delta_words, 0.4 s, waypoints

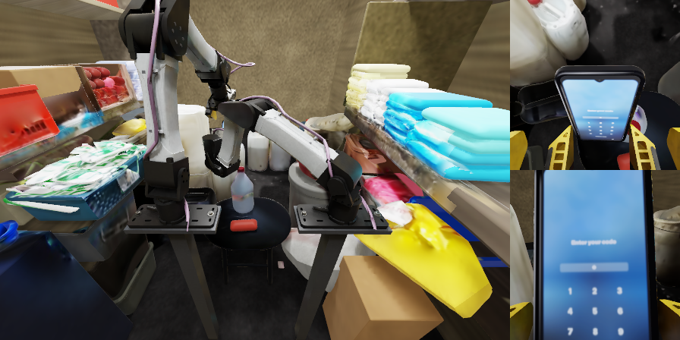R -131 350 779, 17 2 99, 98 6 -17, 81. L -124 233 788, 3 82 58, 98 8 -17, 94. Camera 1114, 0 53 85, 100 0 0

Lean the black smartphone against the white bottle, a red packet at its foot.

R left 1 up 2 tipaway 0 close 41 L right 3 down 31 away 18 tipnear 1 cw 1 tipright 1 open 1
